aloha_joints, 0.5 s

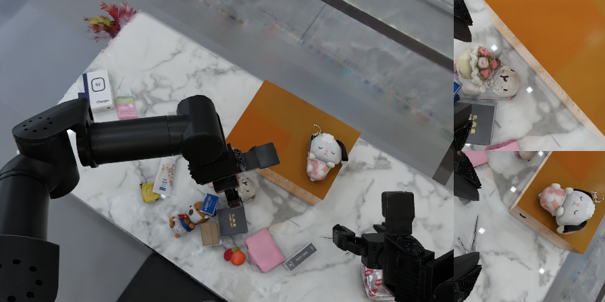R joints -40 -46 47 -110 -89 70 -34, 426 -133 208, 33 27 -90, 59 -81 -3, 68. L joints -44 42 -62 -98 82 74 32, 376 170 106, 15 -8 -99, -65 -76 -4, 78. Camera 185 57 1122, 24 16 -96, 55 -83 0
[-0.762, 0.730, -1.077, -1.714, 1.431, 1.284, 0.557, 0.95, -0.701, -0.807, 0.821, -1.921, -1.546, 1.216, -0.585, 0.83]

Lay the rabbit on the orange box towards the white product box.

[-0.830, 0.626, -1.167, -1.613, 1.520, 1.277, 0.692, 0.94, -0.638, -1.118, 0.902, -2.119, -1.149, 1.022, -0.043, 0.83]
